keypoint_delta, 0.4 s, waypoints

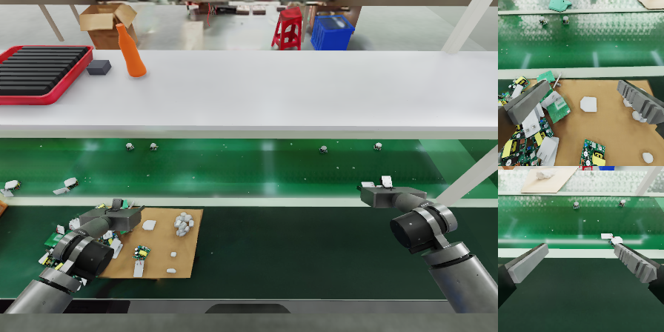R 417 664 454, 0 68 73, 100 0 1, 77. L -419 742 423, 1 67 74, 100 1 -2, 78. Base. Camera 895, 0 77 64, 100 0 0

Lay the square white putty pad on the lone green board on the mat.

R500504500500500500500500499 L500503500499500501499500500
